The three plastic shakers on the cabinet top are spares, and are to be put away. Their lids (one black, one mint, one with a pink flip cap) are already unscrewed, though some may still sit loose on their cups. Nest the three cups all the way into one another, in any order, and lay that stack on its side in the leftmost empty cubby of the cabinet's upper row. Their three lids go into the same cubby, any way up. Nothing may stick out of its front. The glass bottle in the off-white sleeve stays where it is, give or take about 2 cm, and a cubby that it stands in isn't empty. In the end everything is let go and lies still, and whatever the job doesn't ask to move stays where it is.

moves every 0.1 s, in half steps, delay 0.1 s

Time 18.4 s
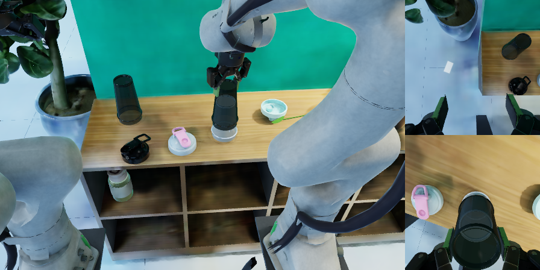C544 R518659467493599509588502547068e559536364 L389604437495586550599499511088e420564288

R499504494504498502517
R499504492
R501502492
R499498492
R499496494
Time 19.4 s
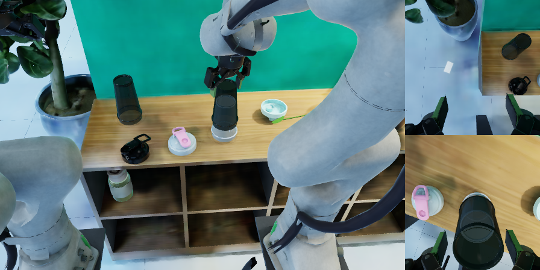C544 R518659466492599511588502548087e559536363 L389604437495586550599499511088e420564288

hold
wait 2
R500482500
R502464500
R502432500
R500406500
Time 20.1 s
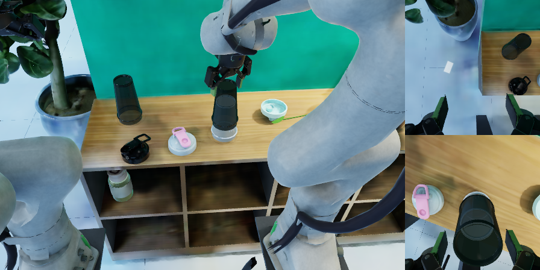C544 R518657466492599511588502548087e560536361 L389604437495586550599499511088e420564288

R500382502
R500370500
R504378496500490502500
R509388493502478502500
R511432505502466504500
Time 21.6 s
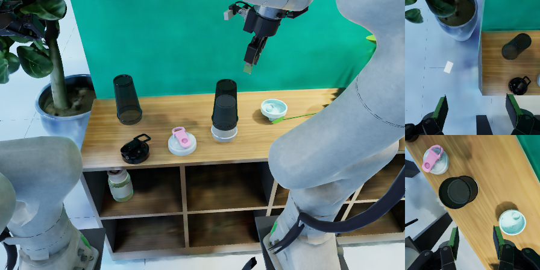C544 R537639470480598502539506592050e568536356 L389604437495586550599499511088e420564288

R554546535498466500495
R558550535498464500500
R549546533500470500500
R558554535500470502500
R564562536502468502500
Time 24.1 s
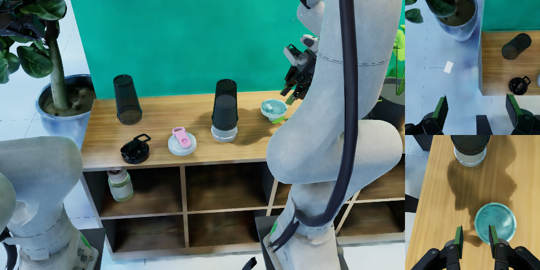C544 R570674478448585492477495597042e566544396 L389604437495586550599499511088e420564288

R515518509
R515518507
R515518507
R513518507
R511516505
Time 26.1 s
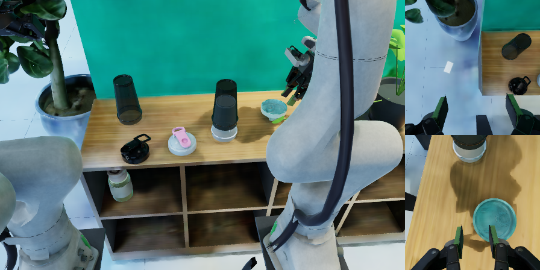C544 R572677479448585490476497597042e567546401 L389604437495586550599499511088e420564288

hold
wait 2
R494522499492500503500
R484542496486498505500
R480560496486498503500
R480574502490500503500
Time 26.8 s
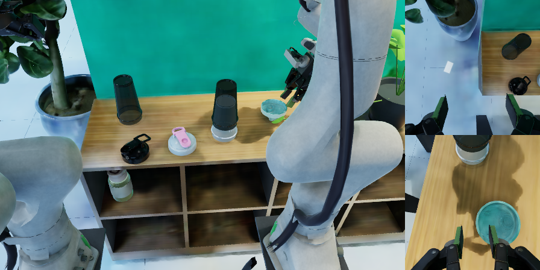C544 R571678477447584488475499597042e567546401 L389604437495586550599499511088e420564288

R483574508492500501500
R485570515
R490560521
R492552523
R496538524
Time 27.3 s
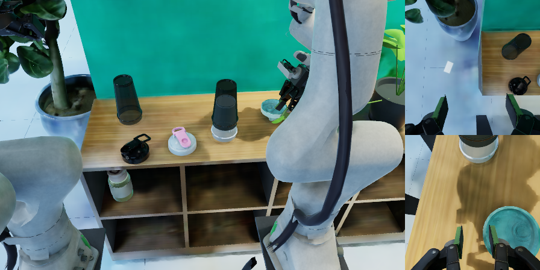C544 R567688474447583482475505597042e565550407 L389604437495586550599499511088e420564288

R500528524
R502522526504502504500
R502518526506502503500
R502518520
R501514512
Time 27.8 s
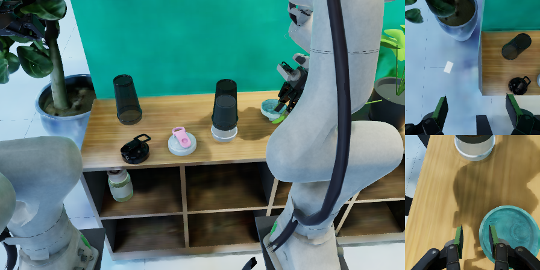C544 R567690476446583484475503597042e565551409 L389604437495586550599499511088e420564288

R499510506500500500460
R498502504500500500460
R498498500500500500460
R500496498500500500475
R500494498500500500491
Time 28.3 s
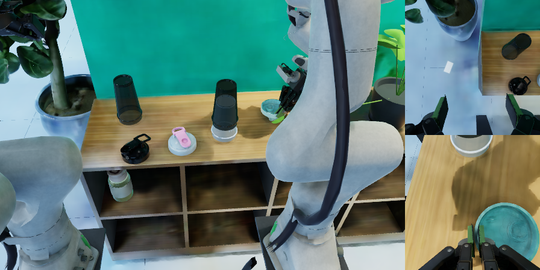C544 R567693478446583484475502597005e565553411 L389604437495586550599499511088e420564288

R500496496500500500495
R500496496500500500495
R500496496500500500495
R500496496
R500496496
R500496496
R500496496
R500474498
R500452498
R506416497
R509388493
R511408489
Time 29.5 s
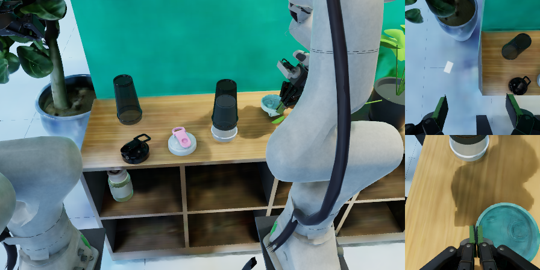C544 R567685479446583486475500597005e566551408 L389604437495586550599499511088e420564288

R509438487494502499495
R506474483494502497495
R504500480491500495495
R504508480489500495495
R504506484489500495495
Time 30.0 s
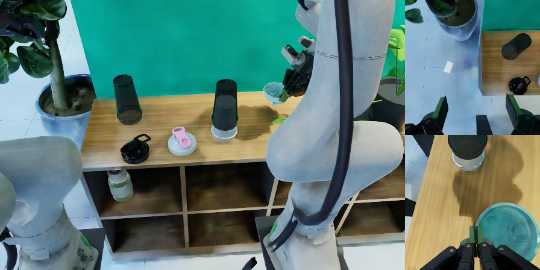C544 R568677480445582487475498597005e567547402 L389604437495586550599499511088e420564288

R503502490494500497495
R502500496
hold
hold
hold
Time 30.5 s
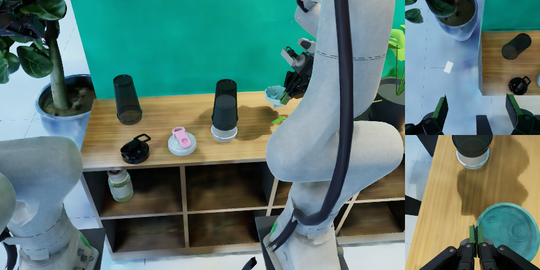C544 R569677478446583485475502597005e567547402 L389604437495586550599499511088e420564288

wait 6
R499490490496492500495
R498482476492482499495
R492470463486470499495
R490462455484460500495
R487456449484456498495
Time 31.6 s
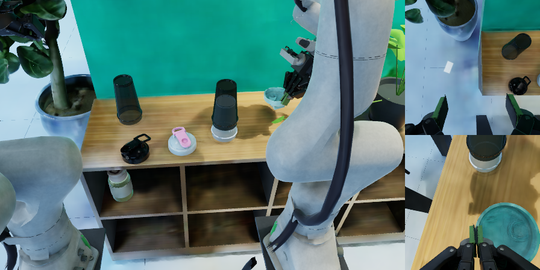C544 R568675473449582474465508593005e566547402 L389604437495586550599499511088e420564288

R485454447484452498495
R485456445484450496495
R483458445485448495495
R483462445485448495495
R483464445487446495495
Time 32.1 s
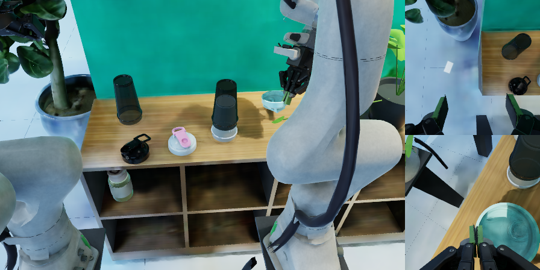C544 R567667462465579449440523577005e564546401 L389604437495586550599499511088e420564288

R483466443488444497495
R485468443490444497495
R485470443490444497495
R484472441489444495495
R482476437489444495495
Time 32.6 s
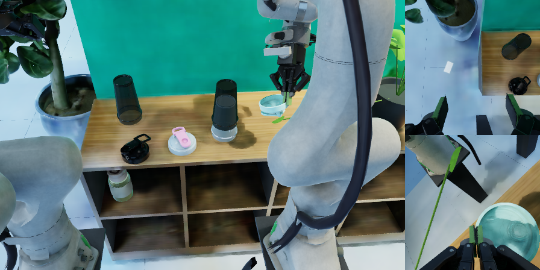C544 R565660452491574434421535550005e560544398 L389604437495586550599499511088e420564288

R482480433490442497495
R481484431492442497495
R483486431492442497495
R485488431492442497495
R487490429490442497495
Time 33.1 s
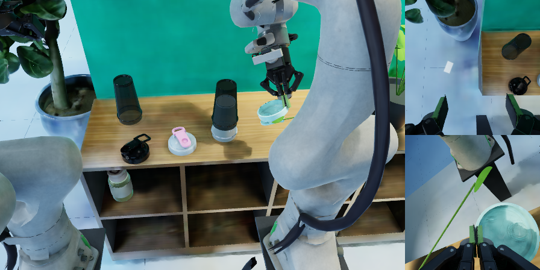C544 R563656443521568430413546519005e557542392 L389604437495586550599499511088e420564288

R487494429490442497495
R487498429488442497495
R487504431488442497495
R489506431486442497495
R490514433484442498495
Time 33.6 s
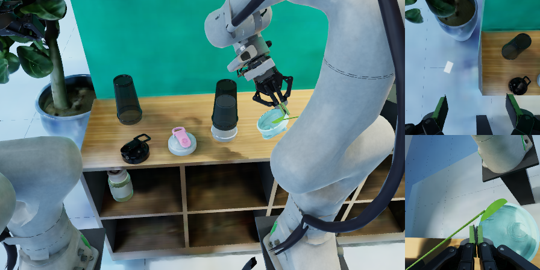C544 R561655432549561438417554487005e555540385 L389604437495586550599499511088e420564288

R490520433482442498495
R490528437480442496495
R488536439480442496495
R487546445480442496495
R485552451480442496495
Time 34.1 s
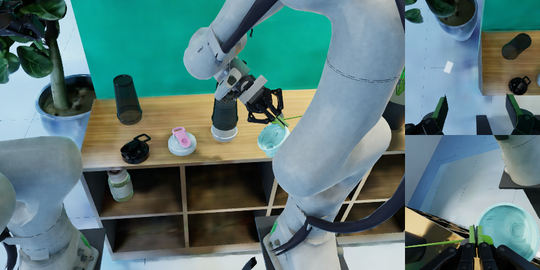C544 R558657422573550453431558456005e551539381 L389604437495586550599499511088e420564288

R484562457478442496495
R480570462475442494495
R479578466475446492495
R479578472475452492495
R482572478477460492495
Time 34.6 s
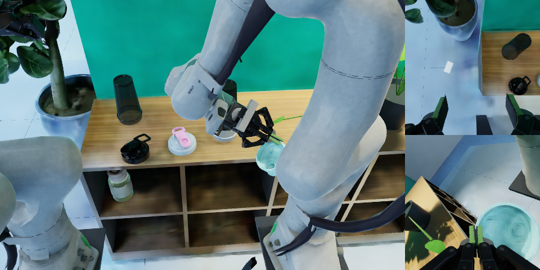C544 R555666416588542477455557432005e544540381 L389604437495586550599499511088e420564288

R484564481481468494495
R489556485485474495495
R489548487488480497495e470524539
R489542487490484497495e477522536
R489538487490488499495
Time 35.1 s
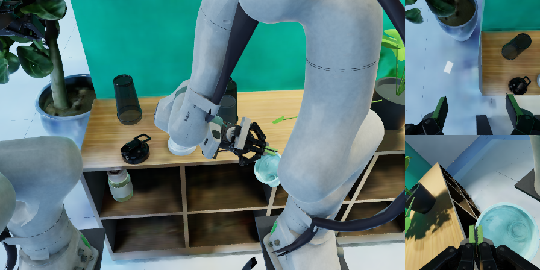C544 R552674414593535492473555421005e536545387 L389604437495586550599499511088e420564288

R491536489490490499495
R491536491490490501495
R491538489490490501495
R493534487490494501495
R495528486490496501495
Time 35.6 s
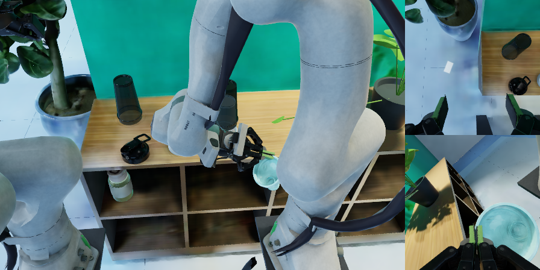C544 R551677414594533498480554418005e533547390 L389604437495586550599499511088e420564288

R495524486492498503495
R495520488492498503495
R495518488492498503495
R495518488492498503495
R497516488494500503495
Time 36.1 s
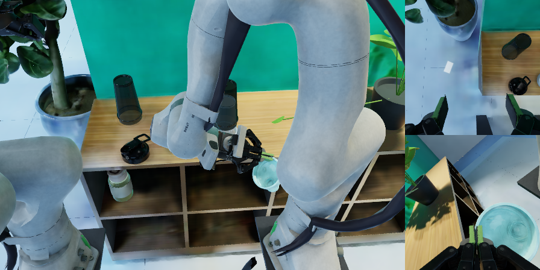C544 R550679414594533499481553417005e532548391 L389604437495586550599499511088e420564288

R501512492
R503508494
R504504498
R502500498
hold
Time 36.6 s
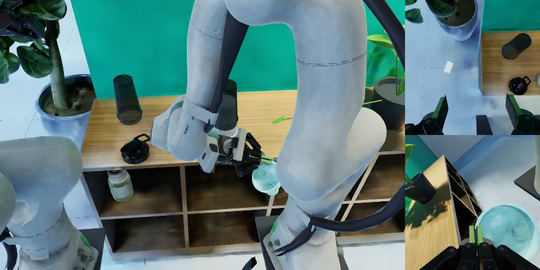C544 R551681413594534498480551416005e531549392 L389604437495586550599499511088e420564288

hold
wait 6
R488524499496486496495
R478552500493474491495
R476560500493470489495
R472580501493466487495
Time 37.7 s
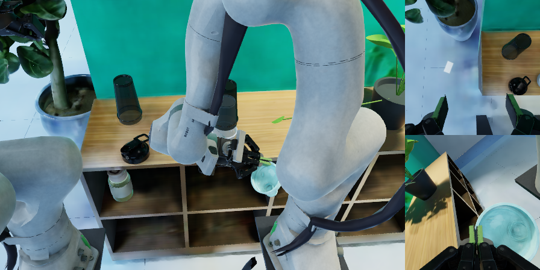C544 R549683412594533503485549414005e529551394 L389604437495586550599499511088e420564288

R469592507495464484495
R469592509496466484495
R467598511498466484495e411612553
R465600513498466484495e414620546
R465602517500466484495
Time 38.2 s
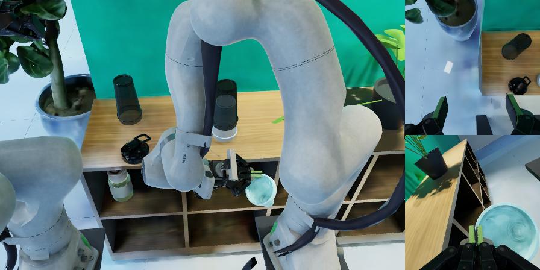C544 R543699413593527524511543410005e514566401 L389604437495586550599499511088e420564288

R475574514503476486495
R475574516503476486495
R474574523503472486495
R471582529503468486495
R480566524505474487495
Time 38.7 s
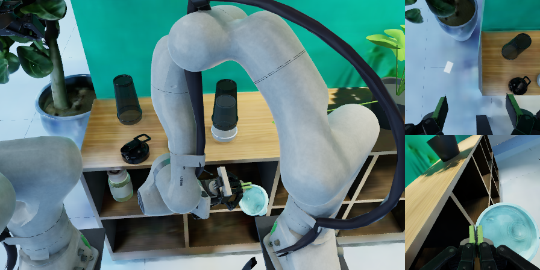C544 R537714415590523538527538412005e503582404 L389604437495586550599499511088e420564288

R483570528505472485495
R481574534504468484495
R480580540502464484495
R480586544500462482495
R481588550500460480495
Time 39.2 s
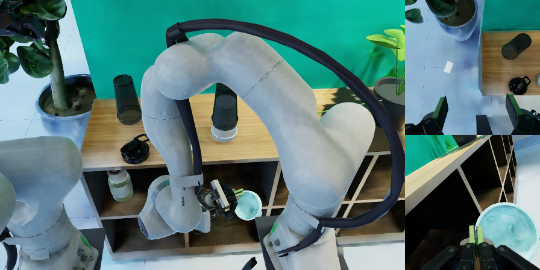C544 R533726419583520551543535417005e496596403 L389604437495586550599499511088e420564288

R483580550500462480495e468612479
R484578560500460480495e476606480
R486576566498458480495
R490564563498464482495
R495556573498462482495
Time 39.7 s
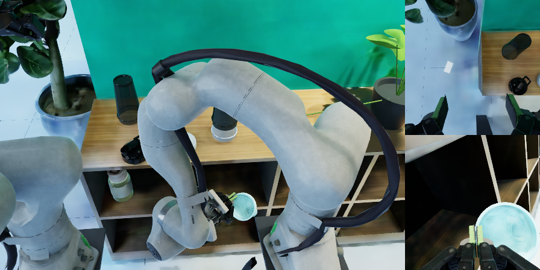C544 R529742428570515570565527429005e491613400 L389604437495586550599499511088e420564288

R496550581498460482495
R497542577498462482495
R506536584496462484495
R509532590495462484495
R513526595493462485495
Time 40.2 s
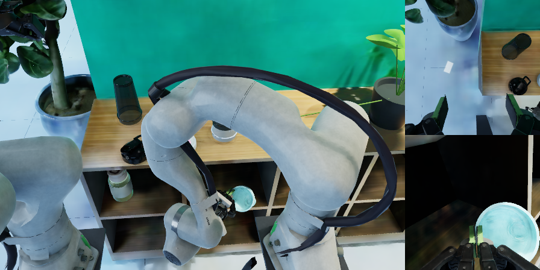C544 R528750442554512583581519445005e491622399 L389604437495586550599499511088e420564288

R517520599493464485495
R521514598493464485495
R525510596491464485495
R523504570493472489495
R523506568493474489495
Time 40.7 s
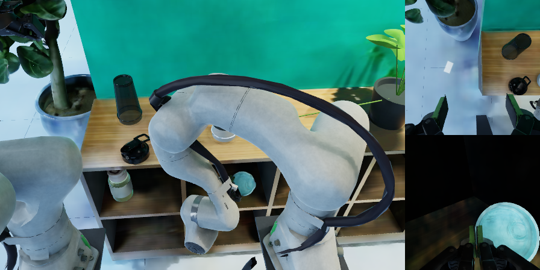C544 R531753460538513592591511461005e492625401 L389604437495586550599499511088e420564288

R521508572493474487495
R521512576493474487495
R528516584493476487495e501530494
R528522580495480488495e501534494
R519520569495482490495
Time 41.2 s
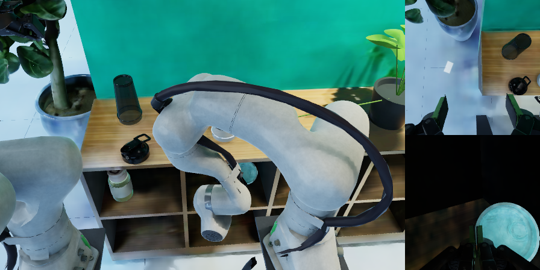C544 R534755472528516595596505471005e493627403 L389604437495586550599499511088e420564288

R510524559497484492495
R505524550497486494495
R504524546497488494495
R506520540497490494495e501534490
R509520535499494494495e501532490
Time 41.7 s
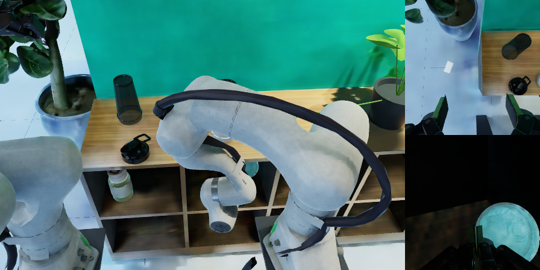C544 R536758481523517596597502476005e495631404 L389604437495586550599499511088e420564288

R507518531499494494495
R505516528500494496495
R504514526500494496495
R506512524500494496495
R506512522500494496495
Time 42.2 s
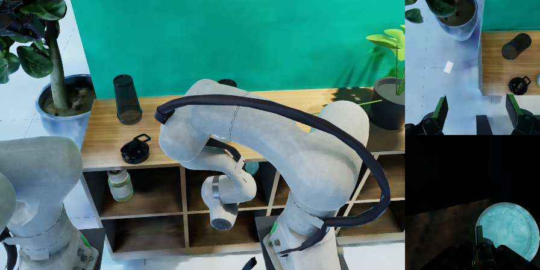C544 R536761485523518596597501476005e495633404 L389604437495586550599499511088e420564288

R506514518500494496495
R505512514500494496495
R507510513500496496495
R507508511500496496529
R507508511500496496529e499518488
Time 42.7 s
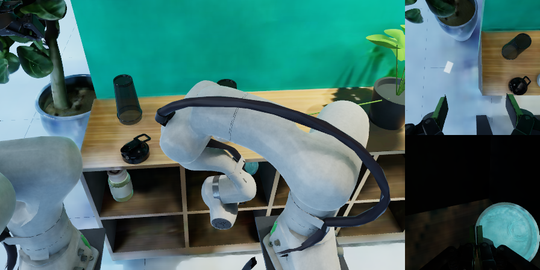C544 R536762486523518596597501477005e496635404 L389604437495586550599499511088e420564288

R507508511500496496529e499518488
R507506511500496496517
R505504510
R501502506
hold
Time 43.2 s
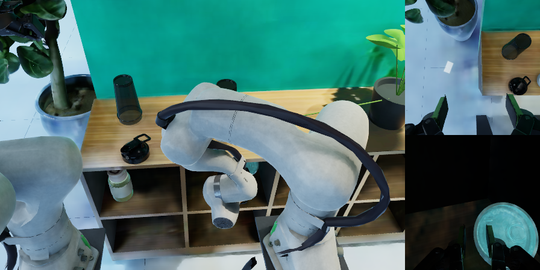C544 R538763487522518596597499477033e496636404 L389604437495586550599499511088e420564288

R496498498
hold
hold
R504496500
R506496499
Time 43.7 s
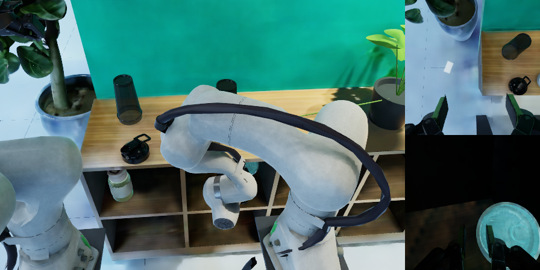C544 R537763487521518596598498479033e495637402 L389604437495586550599499511088e420564288

R504496500
R504498498
R504498498
R504498498
R504498498
R504498498
R504498498
R504498498
R504498498
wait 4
R494492476
